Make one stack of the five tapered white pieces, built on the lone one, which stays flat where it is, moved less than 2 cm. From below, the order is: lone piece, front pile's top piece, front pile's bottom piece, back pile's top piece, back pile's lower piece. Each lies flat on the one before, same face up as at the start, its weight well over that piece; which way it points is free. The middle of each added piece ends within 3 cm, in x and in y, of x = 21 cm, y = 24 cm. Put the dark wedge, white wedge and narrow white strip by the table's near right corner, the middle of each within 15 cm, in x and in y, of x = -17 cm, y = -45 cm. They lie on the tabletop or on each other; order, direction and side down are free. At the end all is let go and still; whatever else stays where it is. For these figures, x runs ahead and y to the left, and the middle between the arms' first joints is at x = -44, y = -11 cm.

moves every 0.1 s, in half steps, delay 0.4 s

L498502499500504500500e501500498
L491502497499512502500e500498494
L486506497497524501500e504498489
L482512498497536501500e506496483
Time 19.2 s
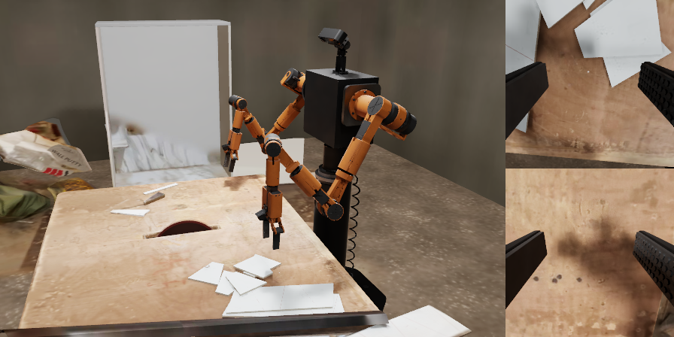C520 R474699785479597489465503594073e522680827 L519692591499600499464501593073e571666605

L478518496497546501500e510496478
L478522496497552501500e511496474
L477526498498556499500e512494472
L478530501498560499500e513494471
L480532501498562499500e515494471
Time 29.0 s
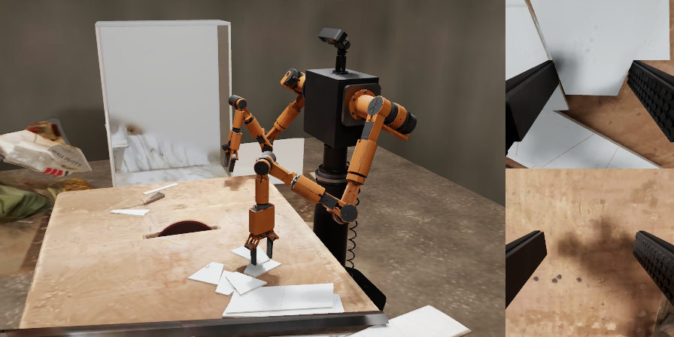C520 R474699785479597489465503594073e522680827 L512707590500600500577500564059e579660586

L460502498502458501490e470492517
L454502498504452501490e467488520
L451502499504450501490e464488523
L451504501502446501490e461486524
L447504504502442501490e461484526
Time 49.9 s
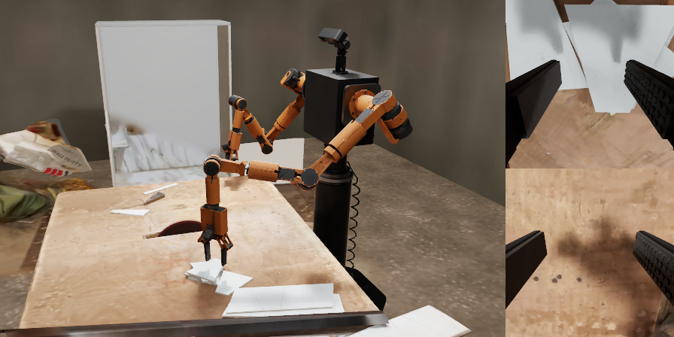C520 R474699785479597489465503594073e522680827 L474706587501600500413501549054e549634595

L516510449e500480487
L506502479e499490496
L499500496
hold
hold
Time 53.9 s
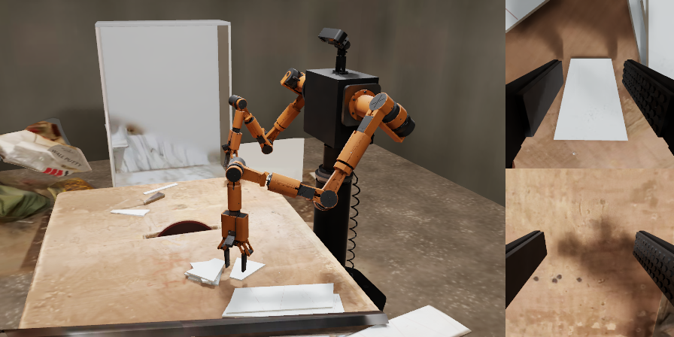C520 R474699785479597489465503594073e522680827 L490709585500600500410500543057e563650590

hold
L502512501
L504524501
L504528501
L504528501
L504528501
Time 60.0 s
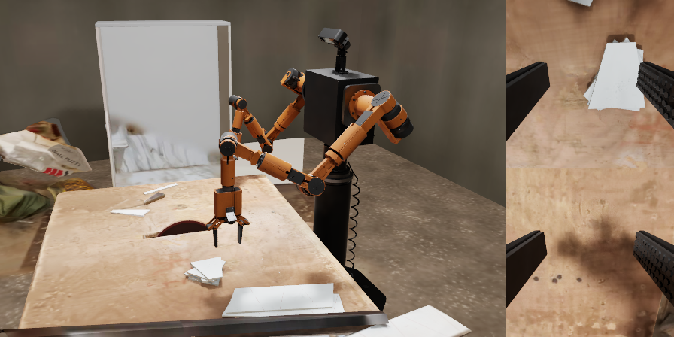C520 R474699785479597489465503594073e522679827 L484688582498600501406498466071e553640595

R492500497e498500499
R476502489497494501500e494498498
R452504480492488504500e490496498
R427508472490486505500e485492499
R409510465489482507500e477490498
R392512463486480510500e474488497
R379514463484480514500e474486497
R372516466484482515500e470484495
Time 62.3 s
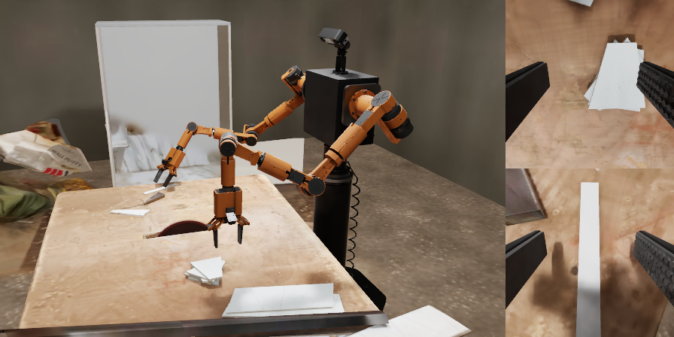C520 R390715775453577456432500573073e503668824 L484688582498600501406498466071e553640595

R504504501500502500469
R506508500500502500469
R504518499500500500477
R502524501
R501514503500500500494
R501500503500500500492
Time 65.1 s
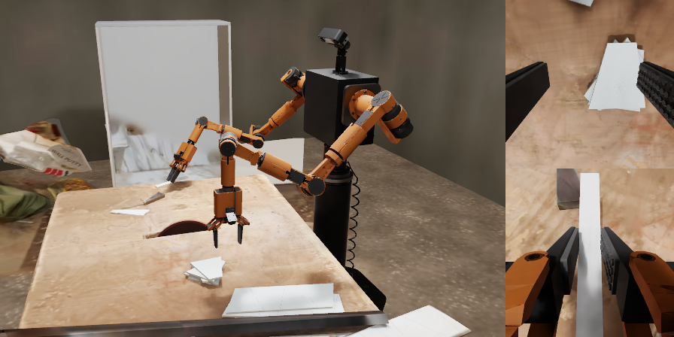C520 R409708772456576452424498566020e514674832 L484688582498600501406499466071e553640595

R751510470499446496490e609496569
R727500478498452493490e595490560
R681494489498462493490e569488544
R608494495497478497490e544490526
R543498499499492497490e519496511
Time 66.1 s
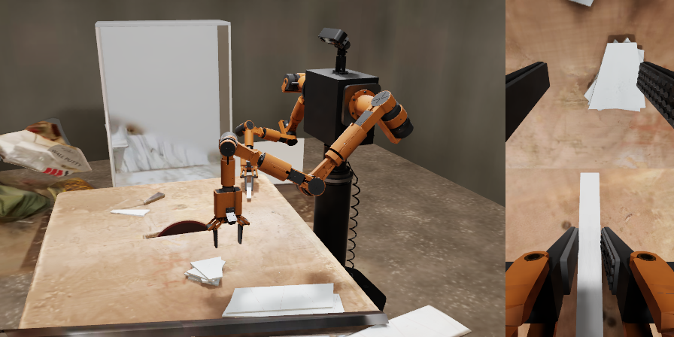C520 R500713760500576435400501500020e556677858 L484688582498600501406499466071e553640595

R500524500
R500520500
R500508500500500500535
R500502500500500500535
R500500500500500500530
R500500500500500500511
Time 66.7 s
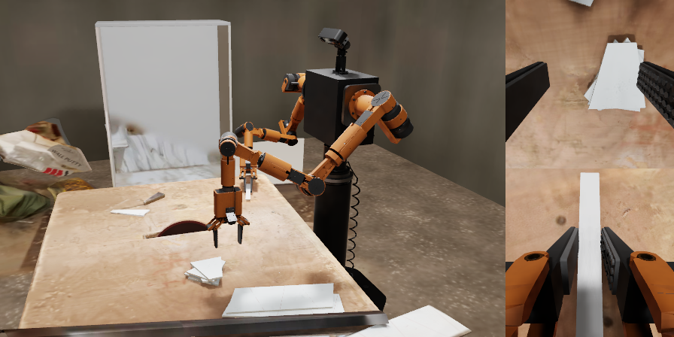C520 R499715761500576435400500500020e557677858 L484688582498600501406499466071e553640595

hold
hold
hold
R500486500
R500472500
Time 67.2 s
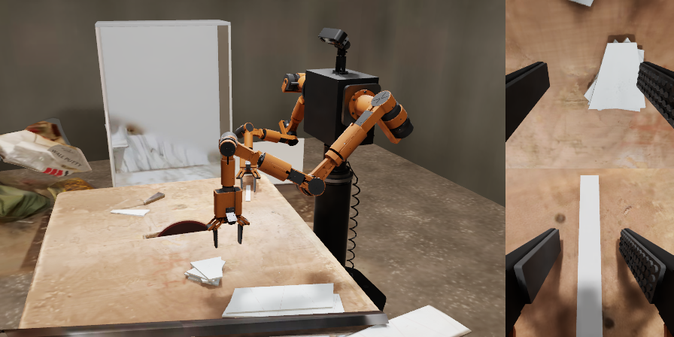C520 R499716761500576436400500500053e557677858 L484688582498600501406499466071e553640595

R484458498
R468448495
R460444494
R460444494
R476468496
R492490499
hold
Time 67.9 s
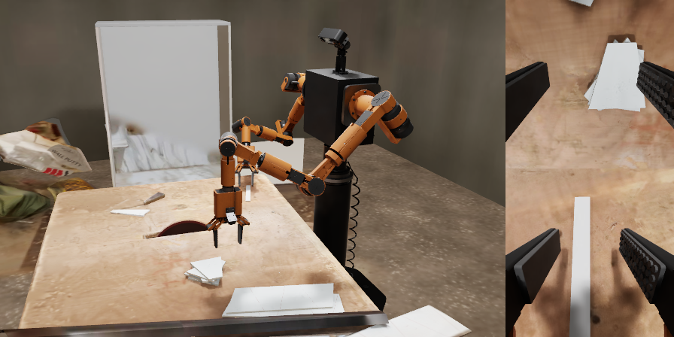C520 R497709760500576435400501500053e551678857 L484688582498600501406499466071e553640595

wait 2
R492500497e497500497
R467502492497506501500e487502489
R432504488496512501500e475504480
R401506485496516501500e460502471
R378506479496520501500e445502459
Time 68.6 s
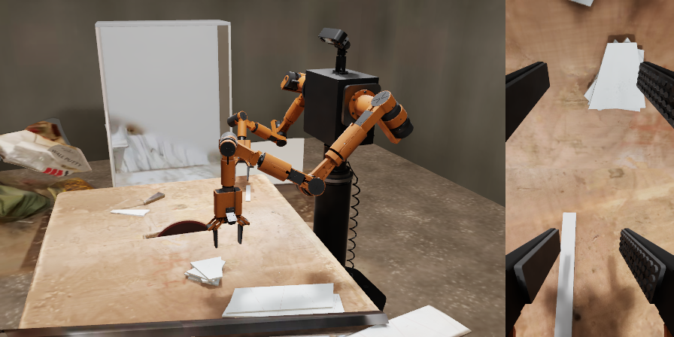C520 R491701759500576435400500500053e541677854 L484688582498600501406499466071e553640595

R358506476494522500500e437498452
R343508475494524500500e428494446
R339510476496524501500e423488442
R339510476497522501500e418482438
R341510474498522499500e417474436
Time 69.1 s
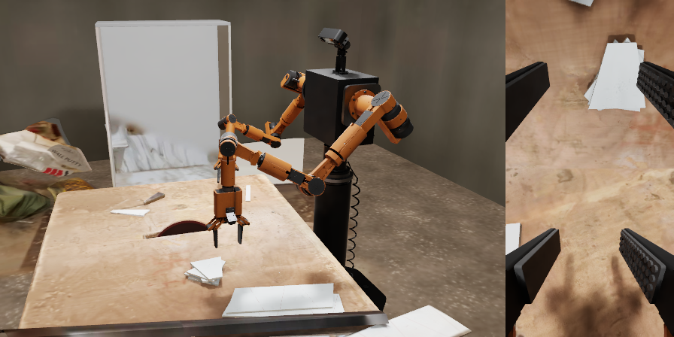C520 R468703756491574433401501514053e532677847 L484688582498600501406499466071e553640595

R350508473500522500500e417466436
R362506476502520501500e422460438
R376506478503516499500e426456439
R390504479504514499500e431452443
R407502481504512499500e439452450
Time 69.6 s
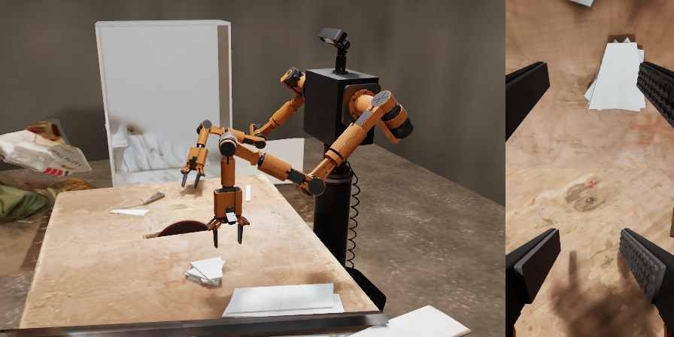C520 R426707750477572435406502535053e512673832 L484688582498600501406499466071e553640595

R424500485504508499500e449456458
R442498490506506500500e460462464
R458496491504504499500e471470475
R477498494e484482486
R492498497e495494496
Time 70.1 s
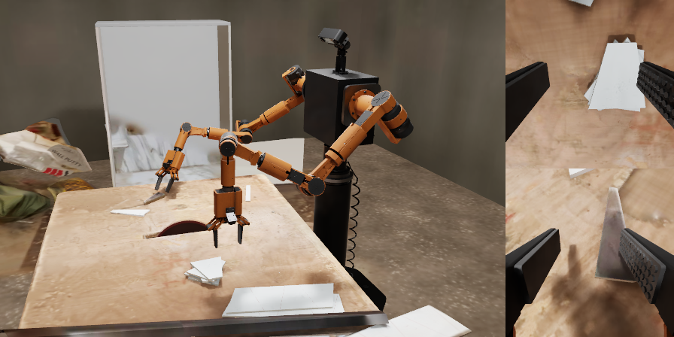C520 R397709746469575441412501547053e495662818 L484688582498600501406499466071e553640595

hold
hold
hold
hold
R499512497
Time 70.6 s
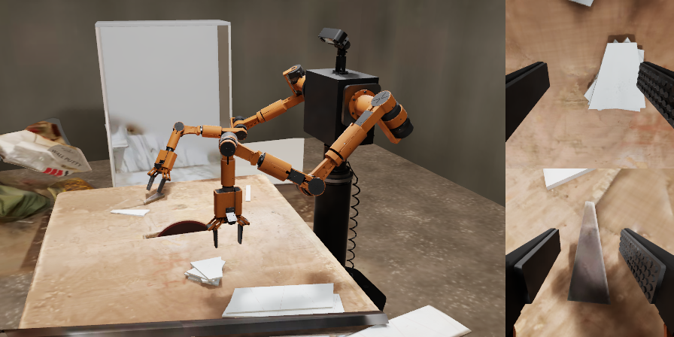C520 R390709744468576444413500549053e489656813 L484688582498600501406499466071e553640595

R498524493
R499516496
R501516498
R500524500
R500530500
R501524498
R502510501500502500490
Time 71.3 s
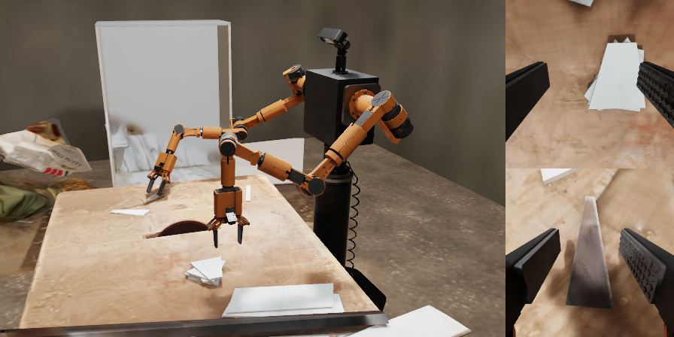C520 R390712743468576444413500549053e490657812 L484688582498600501406499466071e553640595

R503498503502502501490
R502496505502500501480
R501496503500500500488
R500498500500500500473
R500500500500500500480
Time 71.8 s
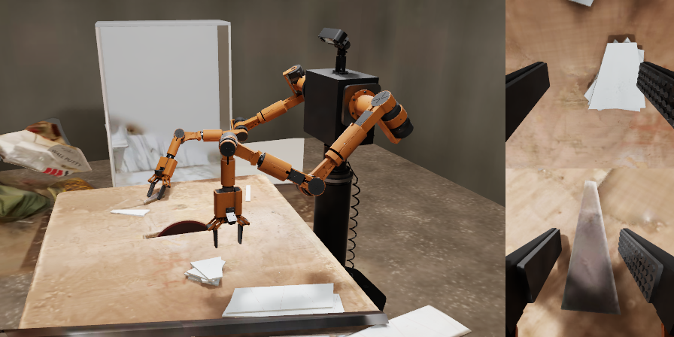C520 R390717743468577444413500550051e490658812 L484688582498600501406499466071e553640595

R500486500500500500482
R500472500500500500482
R516458502500500500482
R531448503
R537446505
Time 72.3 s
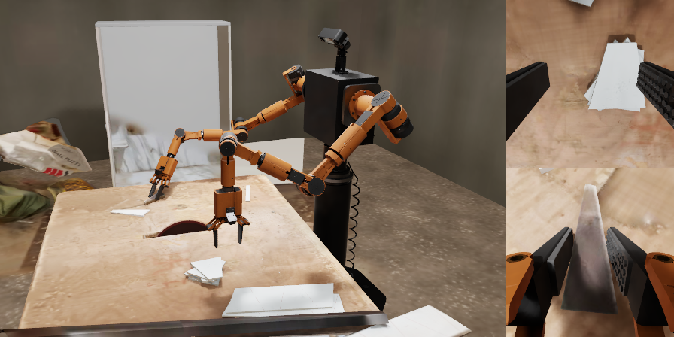C520 R390716743468577444413500550030e491658812 L484688582498600501406499466071e553640595

R538448505e518516509
R522472504e511510500
R506494500
hold
hold
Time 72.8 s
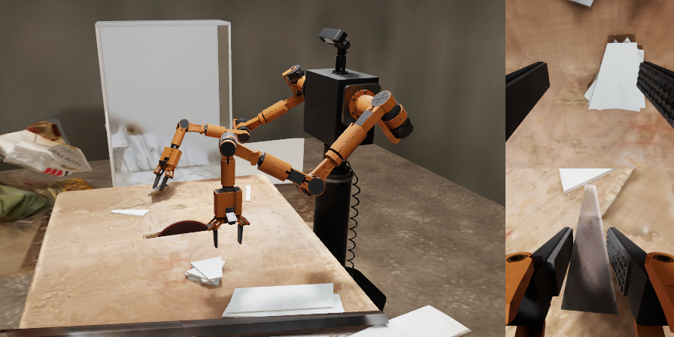C520 R396704743468577444413500550030e493660815 L484689582498600501406499466071e553640595

hold
R506504500e505504504
R525510503500496500490e517516512
R549520507499494502490e535530521
R571528509499492502490e552544532
R597532509500490500490e566550541
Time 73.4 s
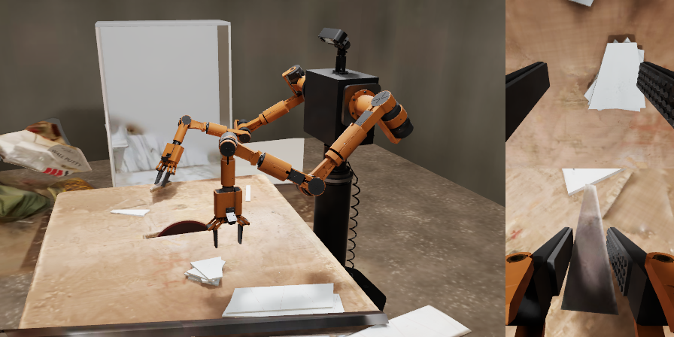C520 R398701745468577445413500550030e495662816 L484689582498600501406499466071e553640595

R617532511500488500490e578552549
R638534512500484500490e590550556
R653532511500482500490e598546559
R662526510500482500490e602538560
R667520509503480499490e600528559
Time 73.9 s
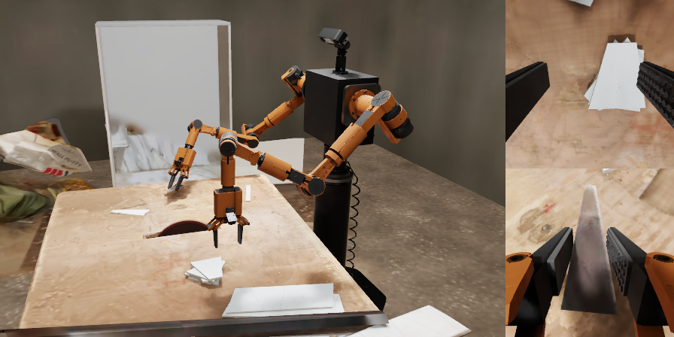C520 R416707745471576442410499544030e506671823 L484689582498600501406499466071e553640595

R665512509503480499490e593518555
R650506508501482498490e584510550
R630504506501484498490e570504542
R598500506501488498490e550500531
R558498504501494498490e530500517
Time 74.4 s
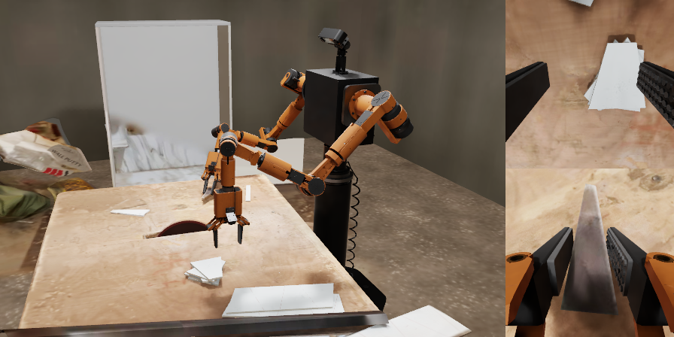C520 R457712747481576438404498528030e530680837 L484689582498600501406499466071e553640595

R523500502e511500506
R504500501
hold
hold
hold
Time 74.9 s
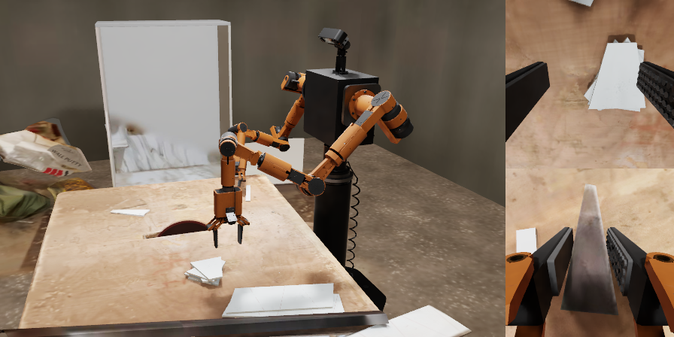C520 R482713748489577437402500518030e545682846 L484689582498600501406499466071e553640595

R500512500
R500524500
R501520498
R500508500500500500530
R500502500500500500530
R500500500500500500526
R500500500500498500508
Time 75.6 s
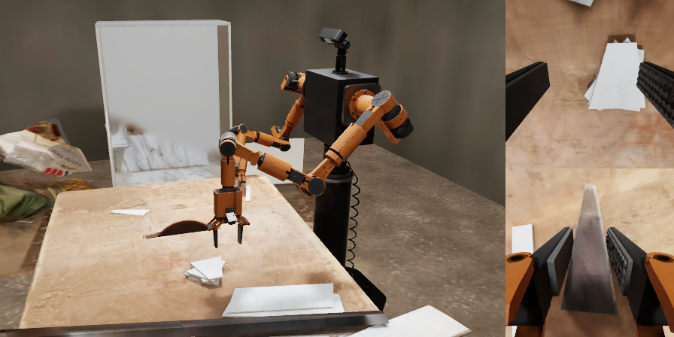C520 R482715749488576437402500518030e546682847 L484689582498600501406499466071e553640595

hold
hold
hold
R500486500
R500472500
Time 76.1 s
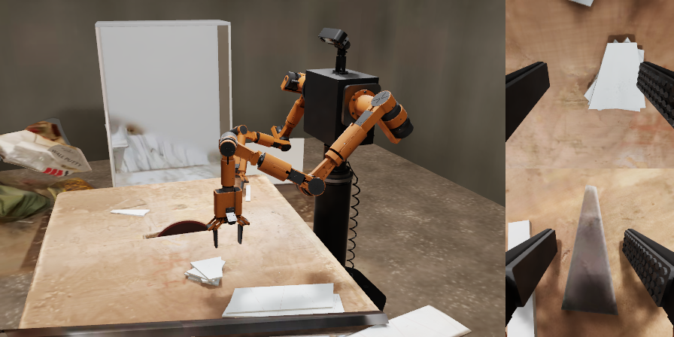C520 R482716749488577437402500518058e546682847 L484689582498600501406499466071e553640595

R476444489500500500514
R452420480500500500514
R439408476499500502510
R440410476
R440410476
R440408476
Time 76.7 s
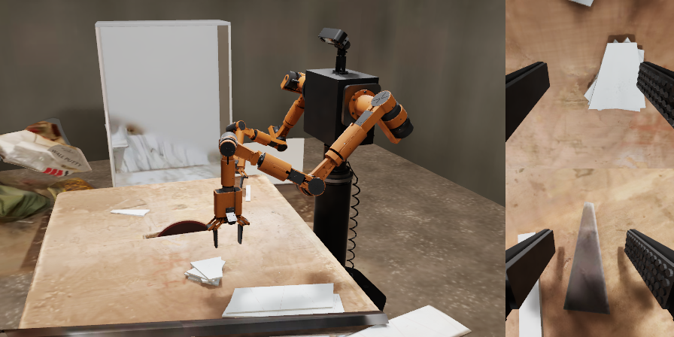C520 R481711748490577437402501517061e542681845 L484689582498600501406499466071e553640595

R465446485
R489484494
hold
hold
hold
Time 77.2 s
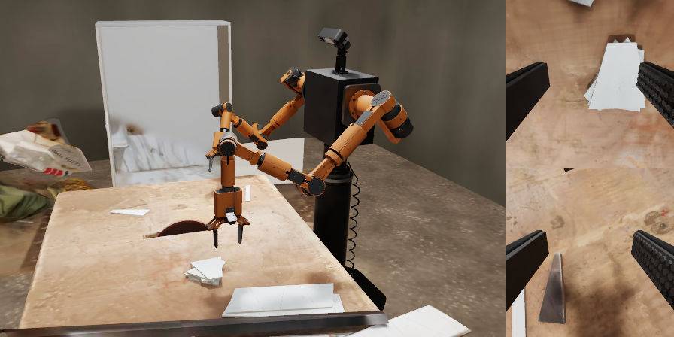C520 R464685742488576437402499518070e516675833 L484689582498600501406499466071e553640595

R494502498498504499500e499500497
R477506487498512495500e495500490
R452514474499522491500e487498476
R428522463498532489500e483498464
R409532457497540486500e480496455
R397542450497546484500e477494447
R387552448498550487500e473490439
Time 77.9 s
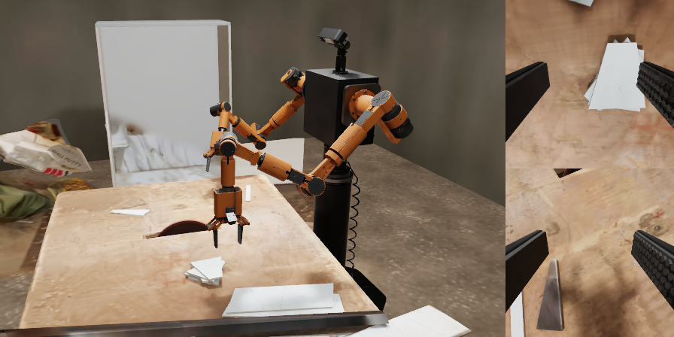C520 R462685741487576437402502521070e514674831 L484689582498600501406499466071e553640595

R380558448500552489500e473488435
R380564450503554492500e471482428
R382564455505554498500e470478425
R387560459506552502500e472474424
R390552462505548508500e475470423
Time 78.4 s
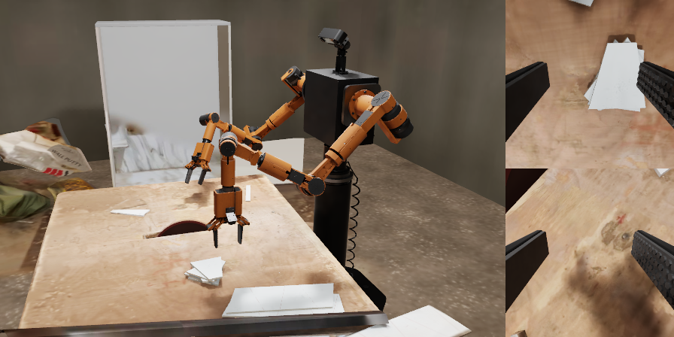C520 R434697728472578444422516561070e508673817 L484689582498600501406499466071e553640595

R397540467505542515500e477468423
R406526470508536520500e480466427
R414512473507530522500e481464429
R423498472506522525500e485464435
R432488471505516527500e489466443
